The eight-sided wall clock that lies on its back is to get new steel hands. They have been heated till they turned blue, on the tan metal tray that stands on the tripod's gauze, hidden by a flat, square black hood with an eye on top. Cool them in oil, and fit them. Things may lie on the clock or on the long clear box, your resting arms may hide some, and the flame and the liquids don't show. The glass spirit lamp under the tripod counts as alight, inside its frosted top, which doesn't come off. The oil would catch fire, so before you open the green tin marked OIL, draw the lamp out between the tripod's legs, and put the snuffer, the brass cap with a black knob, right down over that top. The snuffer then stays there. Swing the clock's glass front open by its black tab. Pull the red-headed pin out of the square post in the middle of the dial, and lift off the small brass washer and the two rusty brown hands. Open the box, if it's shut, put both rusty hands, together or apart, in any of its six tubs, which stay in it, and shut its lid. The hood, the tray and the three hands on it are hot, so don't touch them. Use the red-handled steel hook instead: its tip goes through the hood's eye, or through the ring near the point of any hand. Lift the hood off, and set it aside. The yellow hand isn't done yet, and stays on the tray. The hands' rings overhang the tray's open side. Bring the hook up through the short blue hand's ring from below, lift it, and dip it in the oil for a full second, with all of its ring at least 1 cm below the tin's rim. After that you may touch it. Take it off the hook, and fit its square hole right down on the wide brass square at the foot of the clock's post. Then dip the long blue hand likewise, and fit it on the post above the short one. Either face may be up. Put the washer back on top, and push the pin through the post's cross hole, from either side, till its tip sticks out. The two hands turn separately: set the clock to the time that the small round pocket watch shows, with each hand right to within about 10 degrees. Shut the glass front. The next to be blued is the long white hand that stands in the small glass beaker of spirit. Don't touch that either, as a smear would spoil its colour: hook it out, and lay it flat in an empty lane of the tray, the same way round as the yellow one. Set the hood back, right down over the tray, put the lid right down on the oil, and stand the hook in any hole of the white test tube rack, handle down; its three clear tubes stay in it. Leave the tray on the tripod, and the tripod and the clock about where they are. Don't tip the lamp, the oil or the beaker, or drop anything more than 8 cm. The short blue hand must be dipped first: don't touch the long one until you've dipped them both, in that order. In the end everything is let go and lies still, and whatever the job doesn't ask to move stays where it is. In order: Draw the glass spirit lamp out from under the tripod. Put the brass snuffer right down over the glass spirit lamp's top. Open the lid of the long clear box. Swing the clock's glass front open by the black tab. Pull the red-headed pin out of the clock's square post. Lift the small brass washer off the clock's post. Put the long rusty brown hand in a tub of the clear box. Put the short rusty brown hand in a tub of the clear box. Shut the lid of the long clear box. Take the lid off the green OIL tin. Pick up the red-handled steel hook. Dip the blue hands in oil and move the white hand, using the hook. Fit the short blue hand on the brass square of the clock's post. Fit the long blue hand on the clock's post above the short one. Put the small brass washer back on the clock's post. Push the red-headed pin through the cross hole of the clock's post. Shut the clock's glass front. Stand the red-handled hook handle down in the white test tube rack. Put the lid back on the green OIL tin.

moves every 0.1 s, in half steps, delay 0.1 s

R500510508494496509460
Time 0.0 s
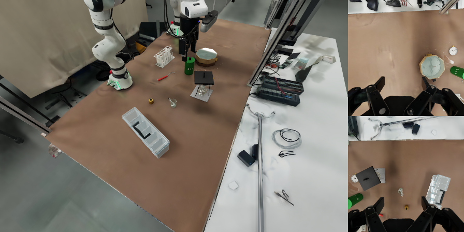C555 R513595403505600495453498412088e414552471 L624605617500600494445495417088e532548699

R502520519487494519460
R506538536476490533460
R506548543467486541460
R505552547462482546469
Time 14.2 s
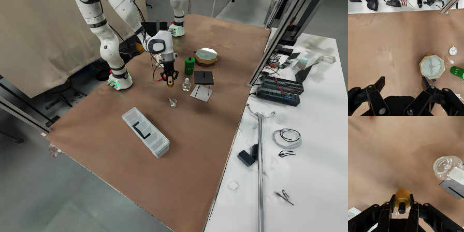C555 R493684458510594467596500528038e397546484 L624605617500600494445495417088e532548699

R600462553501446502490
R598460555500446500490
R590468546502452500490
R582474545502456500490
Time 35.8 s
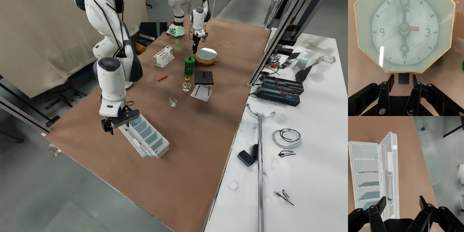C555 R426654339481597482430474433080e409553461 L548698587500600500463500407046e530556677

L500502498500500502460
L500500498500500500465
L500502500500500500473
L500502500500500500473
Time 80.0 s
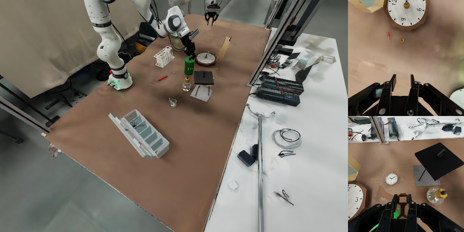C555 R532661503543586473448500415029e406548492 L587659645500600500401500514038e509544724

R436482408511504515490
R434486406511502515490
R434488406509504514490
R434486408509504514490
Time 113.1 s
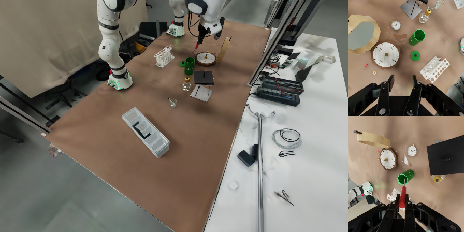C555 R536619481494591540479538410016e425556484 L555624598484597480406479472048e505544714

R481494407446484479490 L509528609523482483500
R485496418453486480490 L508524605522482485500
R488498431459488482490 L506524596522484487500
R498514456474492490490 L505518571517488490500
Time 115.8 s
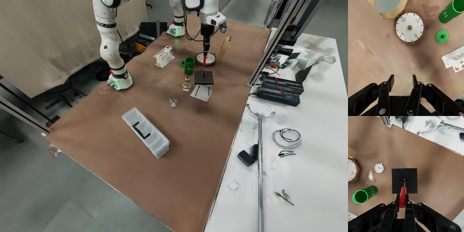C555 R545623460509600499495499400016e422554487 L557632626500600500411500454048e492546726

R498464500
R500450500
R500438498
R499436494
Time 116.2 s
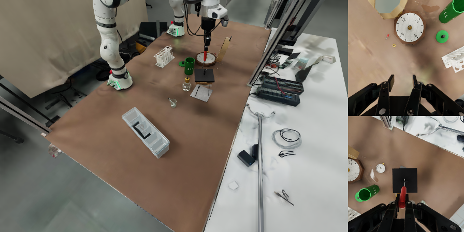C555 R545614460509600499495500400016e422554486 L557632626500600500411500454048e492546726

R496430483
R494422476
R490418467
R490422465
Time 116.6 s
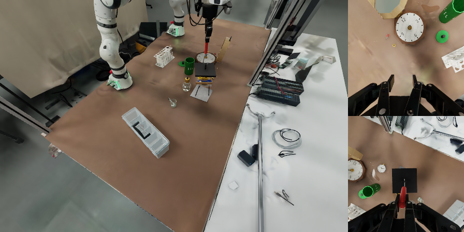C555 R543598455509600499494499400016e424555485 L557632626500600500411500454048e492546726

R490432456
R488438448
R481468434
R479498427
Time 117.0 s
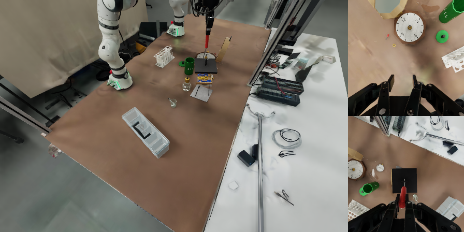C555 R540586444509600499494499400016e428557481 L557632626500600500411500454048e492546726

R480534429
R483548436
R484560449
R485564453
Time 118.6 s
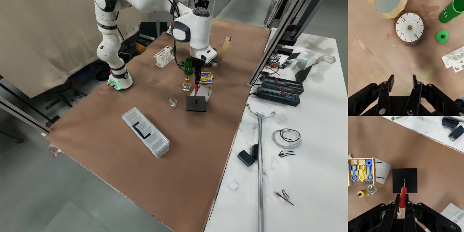C555 R529646413508600499494499400016e424556476 L557632626500600500411500454048e492546726

R501556496
R502546499
R502520499
R504502499
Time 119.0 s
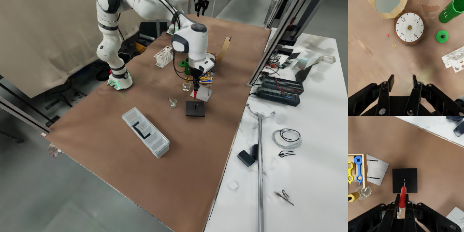C555 R529657412508600499495499400016e426557476 L557632626500600500411500454048e492546726

R504494501
R502496500
R500506500
R500512500
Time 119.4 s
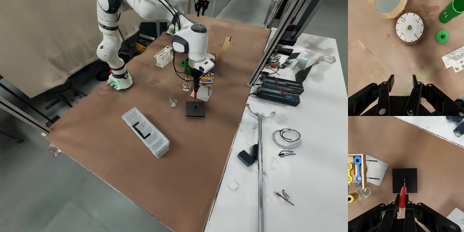C555 R529656412508600499495499400016e427558476 L557632626500600500411500454048e492546726

R502518500
R504518501
R504516501
R502516499
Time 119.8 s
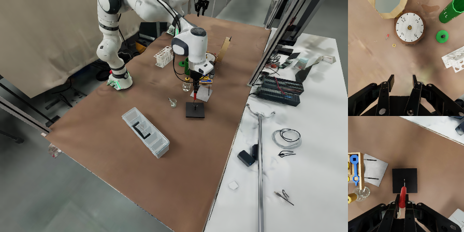C555 R529660412508600499495499400016e428558476 L557632626500600500411500454048e492546726

R502518499
R502518499
R504522501
R502524500
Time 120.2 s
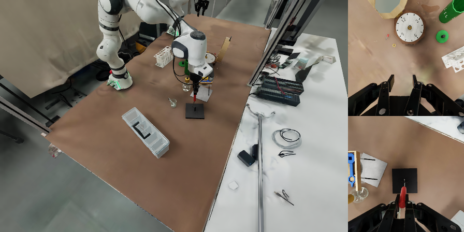C555 R529664412508600499495500400016e429559475 L557632626500600500411500454048e492546726

R502518499
R502506499
R485498503
R466498504
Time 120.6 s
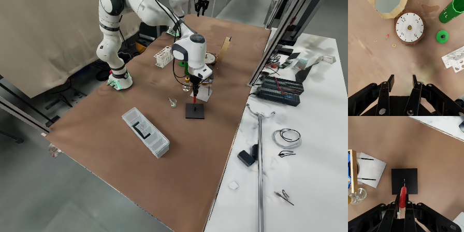C555 R529667412508600499495500400016e428559475 L557632626500600500411500454048e492546726

R456488502
R461478501
R470466503
R472462504
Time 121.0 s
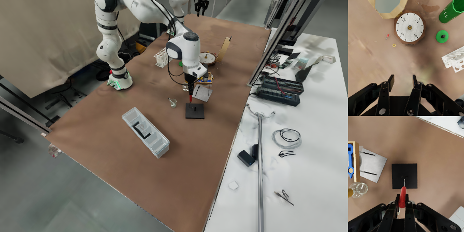C555 R521662413509600499495500400016e422555476 L557632626500600500411500454048e492546726

R485474503
R494494501
R502508500
R502504499
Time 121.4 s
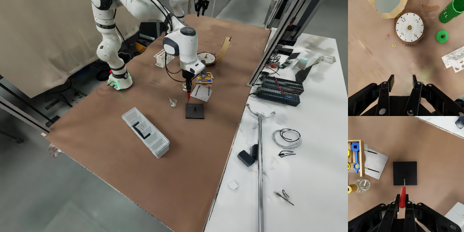C555 R519660413509600499495500400016e419553476 L557632626500600500411500454048e492546726

hold
hold
hold
hold
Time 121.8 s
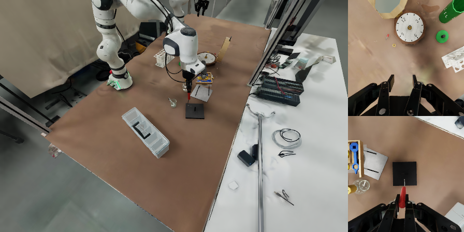C555 R519659413509600499495500400016e418553477 L557632626500600500411500454048e492546726

R499476512
R499452522
R497416536501500496490
R496404542499500494490
R494404550499500494490
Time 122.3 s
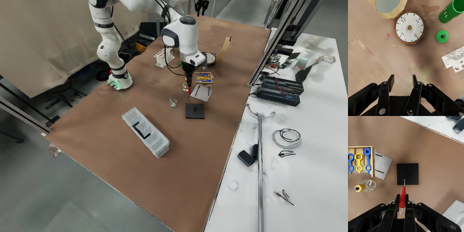C555 R519644419512599500495500400016e411550478 L557632626500600500411500454048e492546726

R493410556499500496490
R496416561499500494490
R494418566498502491490
R493428579498502489490
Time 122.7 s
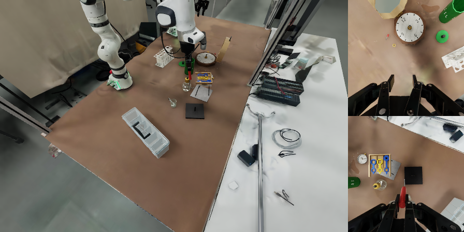C555 R519625432518598499494500400016e397546481 L557632626500600500411500454048e492546726

R491438586498500489490
R494456593498500489490
R493466597498500489490
R494504599499500487490
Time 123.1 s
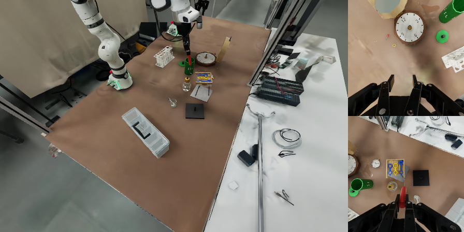C555 R517614452525597499494500400016e384545483 L557632626500600500411500454048e492546726

R493532597499500485490
R496566575499502487490
R500574560498502491490
R504564528
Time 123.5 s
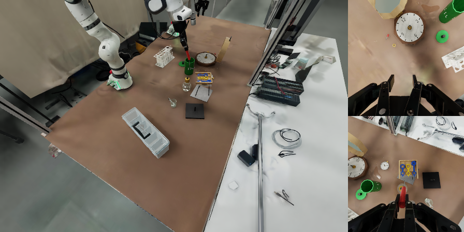C555 R516625469533594498494500400016e377545484 L557632626500600500411500454048e492546726

R507550512
R505522497
R504506499
R502496500
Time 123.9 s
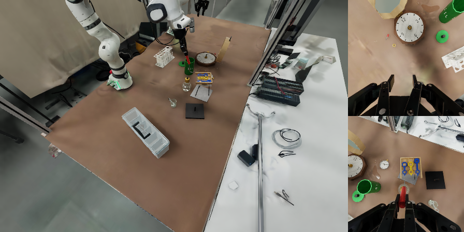C555 R517631471533594498494500400016e378545485 L557632626500600500411500454048e492546726

hold
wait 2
R504516499
R509534498500498498490
R511544497
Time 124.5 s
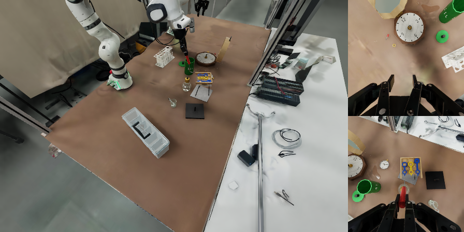C555 R517634471533594498494500400016e379545485 L557632626500600500411500454048e492546726

R509542498
R504532501
R502528500
R502518499
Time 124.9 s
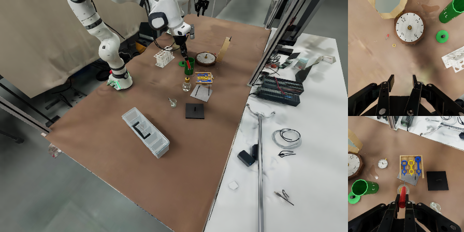C555 R518641470534594498494500400016e382545485 L557632626500600500411500454048e492546726

R502504499
R516498500
R527500500
R535502498
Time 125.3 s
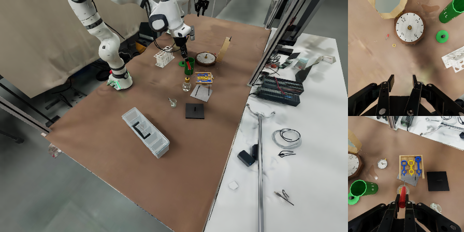C555 R520642470534594498494500400016e385545485 L557632626500600500411500454048e492546726

R535502498
R533498498
R531500499
R519500498
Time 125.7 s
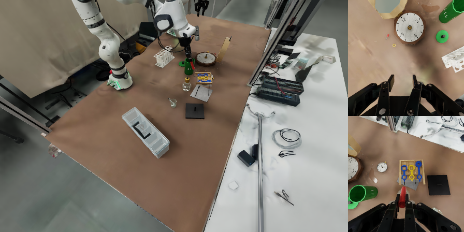C555 R527642470534594498494500400016e390545485 L557632626500600500411500454048e492546726

R506500499
hold
hold
R500490500
R500480500
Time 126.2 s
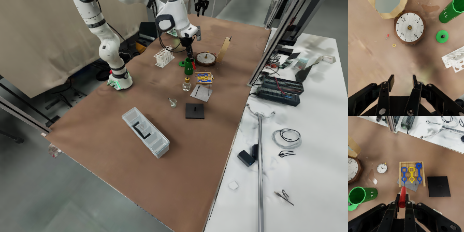C555 R527642470534594498494500400016e392545485 L557632626500600500411500454048e492546726

R500474500
R500476500
R502478500
R502474500
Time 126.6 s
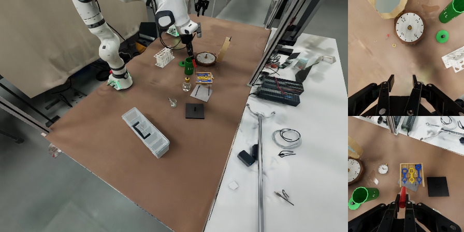C555 R528637470534594498495500400016e390545485 L557632626500600500411500454048e492546726

R504466499499500504490
R509462498
R523456497498500508490
R534458496500500508490
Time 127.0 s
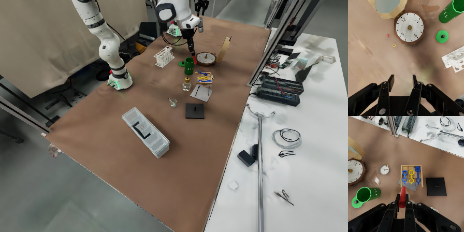C555 R529629470532595498495500400016e392545485 L557632626500600500411500454048e492546726

R550460496500502510490
R556462497502502511490
R554472497502500511490
R552478496500500510490
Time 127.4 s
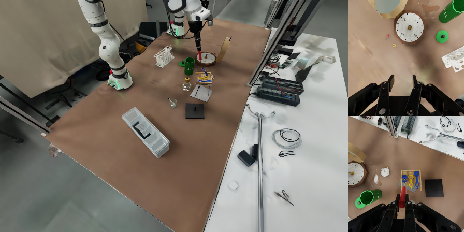C555 R539621469525597499495500400016e403547486 L557632626500600500411500454048e492546726

R545488494500500508490
R542492498501500506490
R526474496
R513456497
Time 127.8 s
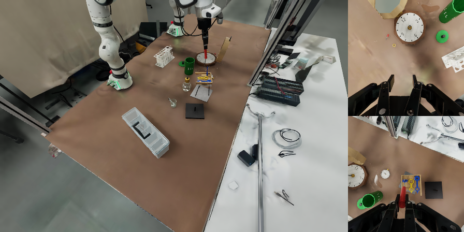C555 R548618469521598499495500400016e413550487 L557632626500600500411500454048e492546726

R495454521501490504490
R487472544501480506490
R483492572500472508490
R476500583498466508490
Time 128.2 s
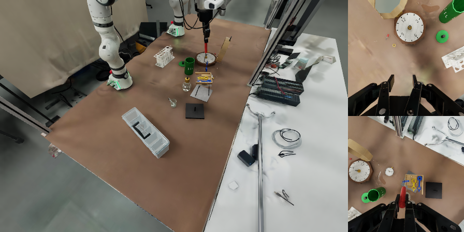C555 R545612477517598501508500400016e414550488 L557632626500600500411500454048e492546726

R473502588498464508490
R473504584498464508490
R474504582498464508490
R474504582496464507490
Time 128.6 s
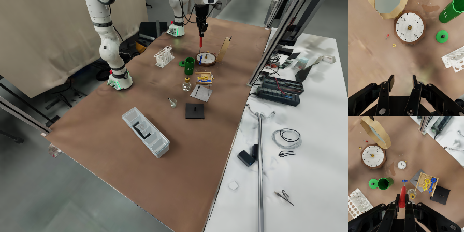C555 R539613496510599504536500407016e412549490 L557632626500600500411500454048e492546726

R473502584496464507490
R474502582494464509490
R476502583494464507490
R478502583494464507490
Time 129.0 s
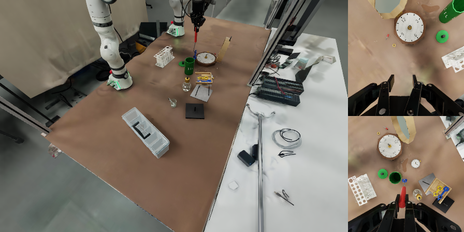C555 R533613515504600503561500421016e412550494 L557632626500600500411500454048e492546726

R480510573495468505490
R483516564493472504490
R494530534495486503490
R500538510
